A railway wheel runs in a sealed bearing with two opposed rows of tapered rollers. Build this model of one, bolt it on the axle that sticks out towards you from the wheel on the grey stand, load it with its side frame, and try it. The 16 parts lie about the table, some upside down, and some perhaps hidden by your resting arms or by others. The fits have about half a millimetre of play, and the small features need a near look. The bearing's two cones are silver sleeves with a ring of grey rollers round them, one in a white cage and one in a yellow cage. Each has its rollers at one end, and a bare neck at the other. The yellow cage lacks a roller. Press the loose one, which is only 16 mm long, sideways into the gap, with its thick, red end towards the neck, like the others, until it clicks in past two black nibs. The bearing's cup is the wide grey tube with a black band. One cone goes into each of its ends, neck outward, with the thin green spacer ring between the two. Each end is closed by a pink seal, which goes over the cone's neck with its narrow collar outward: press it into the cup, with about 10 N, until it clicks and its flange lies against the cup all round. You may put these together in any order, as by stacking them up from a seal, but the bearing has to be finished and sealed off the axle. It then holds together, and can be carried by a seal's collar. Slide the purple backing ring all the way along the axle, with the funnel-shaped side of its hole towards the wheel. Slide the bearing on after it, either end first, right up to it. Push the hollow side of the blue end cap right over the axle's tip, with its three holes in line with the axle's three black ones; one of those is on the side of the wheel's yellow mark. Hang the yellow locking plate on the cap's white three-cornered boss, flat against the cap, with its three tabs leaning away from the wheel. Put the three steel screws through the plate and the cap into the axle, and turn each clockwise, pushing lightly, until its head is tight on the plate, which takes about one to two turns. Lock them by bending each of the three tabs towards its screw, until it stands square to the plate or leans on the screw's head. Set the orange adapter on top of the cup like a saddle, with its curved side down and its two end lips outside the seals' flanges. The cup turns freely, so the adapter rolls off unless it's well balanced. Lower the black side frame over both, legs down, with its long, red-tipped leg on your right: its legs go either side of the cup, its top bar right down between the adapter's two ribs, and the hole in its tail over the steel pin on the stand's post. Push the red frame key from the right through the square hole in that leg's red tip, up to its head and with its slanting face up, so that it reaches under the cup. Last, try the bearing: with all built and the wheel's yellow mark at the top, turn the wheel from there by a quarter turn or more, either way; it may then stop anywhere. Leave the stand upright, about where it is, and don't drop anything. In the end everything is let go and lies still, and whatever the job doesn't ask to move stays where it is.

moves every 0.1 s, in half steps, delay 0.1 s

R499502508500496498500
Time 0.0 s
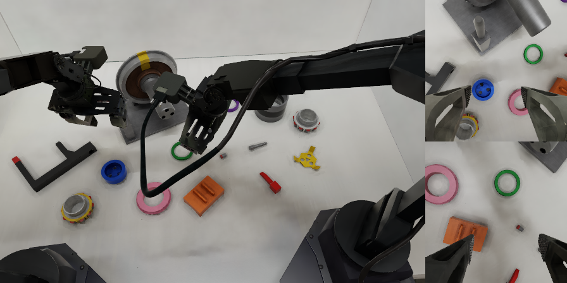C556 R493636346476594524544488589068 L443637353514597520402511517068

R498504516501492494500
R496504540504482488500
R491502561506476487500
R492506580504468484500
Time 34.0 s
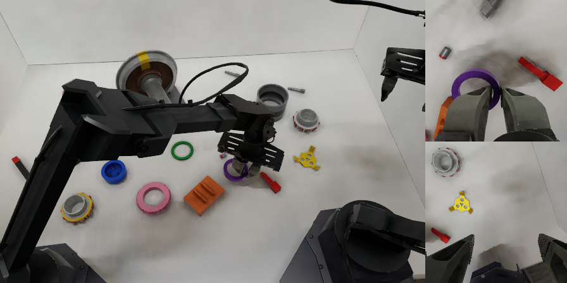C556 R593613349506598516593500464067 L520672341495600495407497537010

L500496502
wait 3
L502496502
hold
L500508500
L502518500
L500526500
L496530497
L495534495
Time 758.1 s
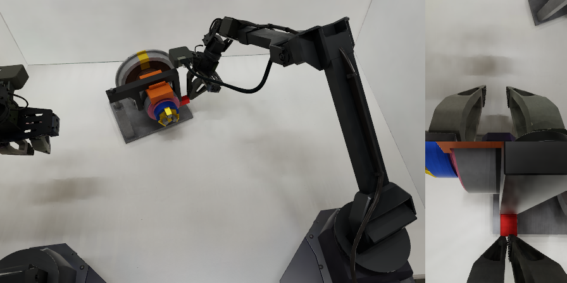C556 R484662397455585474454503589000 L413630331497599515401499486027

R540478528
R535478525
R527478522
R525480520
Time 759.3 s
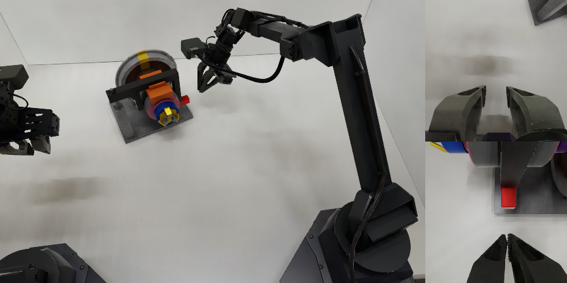C556 R491658401455585474455503589000 L413630331497599515401499486027

R507492505
R502496502
hold
hold
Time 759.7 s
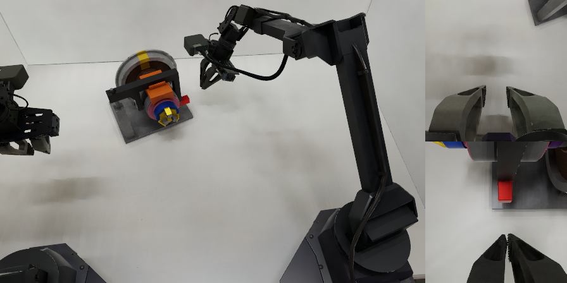C556 R492657402454586476455501589000 L413630331497599515401499486027

hold
R497498491502504500540
R496494483502506500540
R498482463502514500540
R495474443502520500537
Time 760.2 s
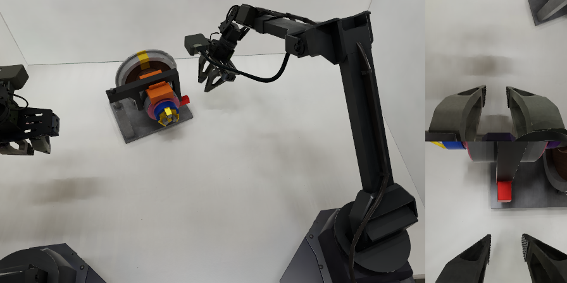C556 R493655401453586479458499591038 L413630331497599515401499486027

R497474425502526498524
R503478415502528498510
R507488430502522498500
R509498429502526498500
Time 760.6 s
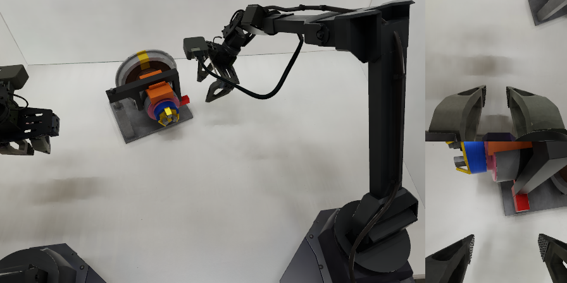C556 R493648390451587491473494596067 L413630331497599515401499486027

R514510419501532496500
R501524427503538496500
R487538439503540496500
R474552456505542497500
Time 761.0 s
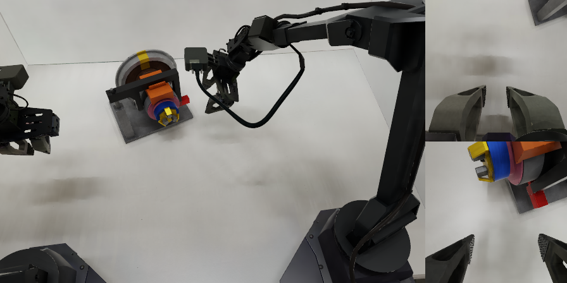C556 R495648381451587503491491599067 L413630331497599515401499486027

R471558465504542499500
R472554469508542501500
R478554470508542501500
R487550468510542503500
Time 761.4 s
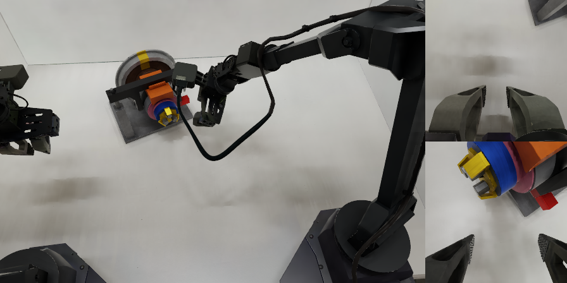C556 R489654377454586522518485597067 L413630331497599515401499486027

R489548468512542504500
R495544465511540506500
R499542464513538506500
R508536463513538508500
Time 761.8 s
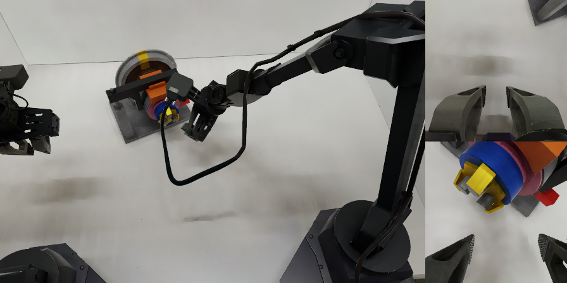C556 R486657373456580542543478587067 L413630331497599515401499486027

R514536462515538510500
R518530458516534513500
R520522459518530513500
R523514457520526515500
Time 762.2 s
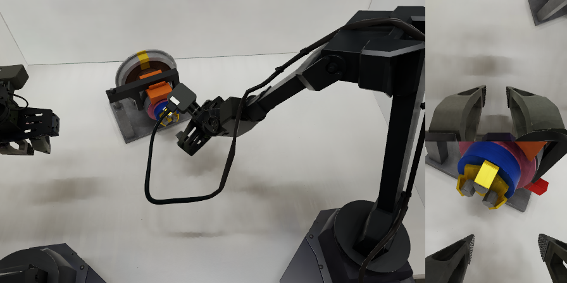C556 R486656368461567563567475570067 L413630331497599515401499486027

R527510458522524517500
R529502456523520520500
R531494456523518522500
R531488456523514524500
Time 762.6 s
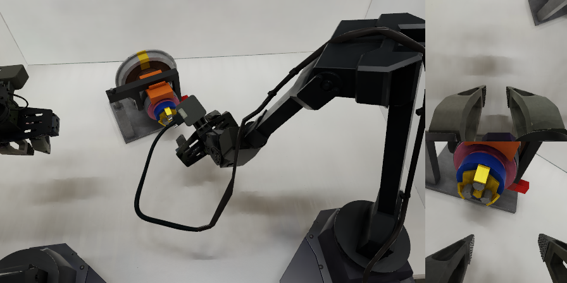C556 R489651363461550578581478554067 L413630331497599515401499486027

R529482456524510526500
R513488468526506526500
R495494477526504526500
R475512494523502522500
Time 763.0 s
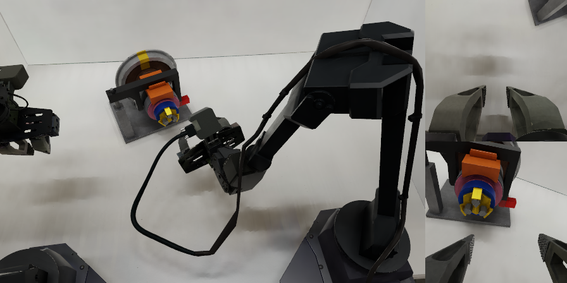C556 R490645359459530586588487546067 L413630331497599515401499486027

R459526504521498519500
R454530509518498517500
R473528504511498508500
R478530501507496505500
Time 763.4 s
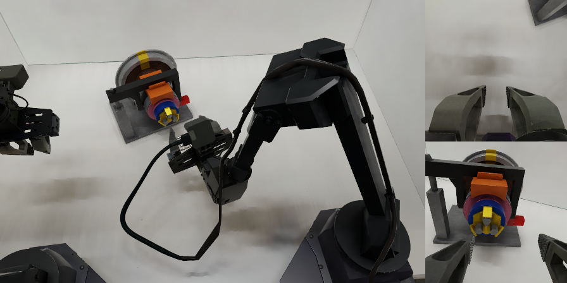C556 R484644361458513590590494543067 L413630331497599515401499486027

R478534499507496507500
R480536499507496507500
R482532499505496505500
R486532498504496503500
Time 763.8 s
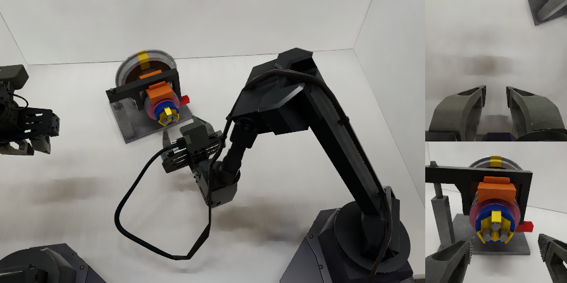C556 R479646362457505590590497544067 L413630331497599515401499486027

R488532496504496503500
R490532497504496503500
R492532497504496503500
R495530495
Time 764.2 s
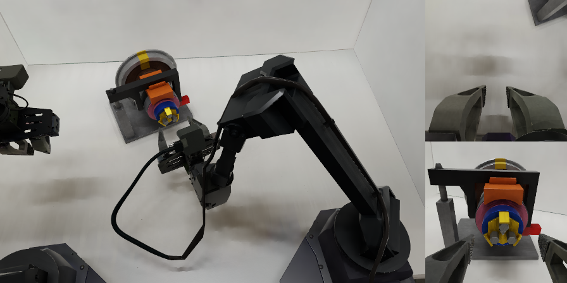C556 R476648363455500590590500545067 L413630331497599515401499486027

R501526496
R503526496
R505526495
R505526495
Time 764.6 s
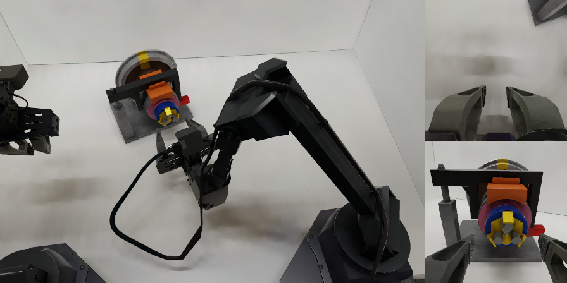C556 R475648363455499589589501545067 L413630331497599515401499486027

R507526495
R507524495
R505518495
R505512497
